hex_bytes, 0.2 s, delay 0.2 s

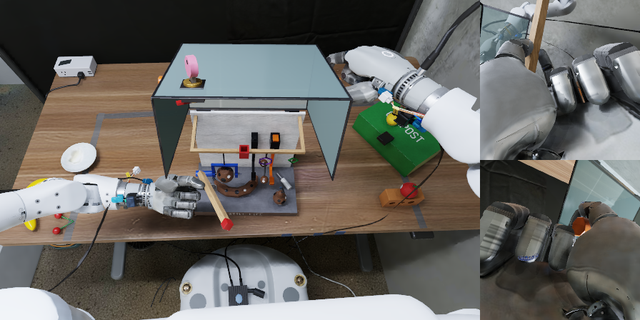R 171 460 451, -41 86 30, 0 33 -94, 0, tips -53 -160 223, -54 -164 223, -28 -145 132, -7 -147 129, 13 -153 122. L -71 585 283, 63 -66 -40, 70 71 -7, 9, tips -62 158 214, -64 176 216, -33 152 123, -12 153 120, 8 160 113. Camera 868, 0 86 51, 100 0 0

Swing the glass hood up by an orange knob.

800800800800800800FFF8008008008008008008008008008008008008008008007998008A293B69C807FFF800800800800800800800800800800800800800800800
